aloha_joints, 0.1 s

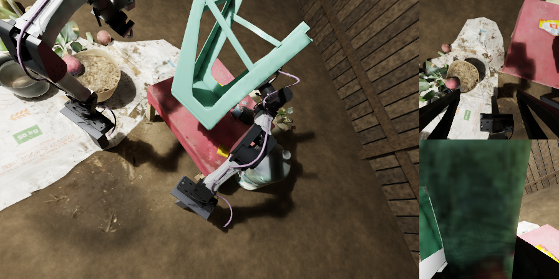R joints -1 112 84 50 -70 52, 488 -159 748, 33 93 13, 83 -22 -51, 45. L joints 12 74 91 -79 5 11, 277 352 682, 48 1 -88, 0 -100 -1, 90. Camera -200 -163 1264, 48 -4 -88, 52 -79 32
[0.210, 1.294, 1.587, -1.371, 0.090, 0.188, 1.00, -0.009, 1.953, 1.473, 0.875, -1.219, 0.906, 0.50]

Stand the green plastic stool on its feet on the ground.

[0.210, 1.294, 1.587, -1.371, 0.090, 0.188, 1.00, -0.087, 1.807, 1.399, 0.792, -1.191, 1.033, 0.00]
